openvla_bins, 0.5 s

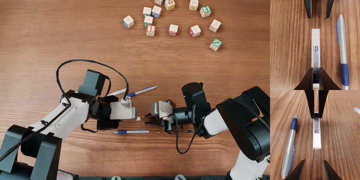R 46 100 889, -90 15 41, 0 -94 35, 22. L -42 93 877, 56 27 78, 1 94 -34, 10. Camera 898, 0 -32 -95

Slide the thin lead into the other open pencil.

128 128 128 128 128 128 59 128 128 128 128 128 128 20
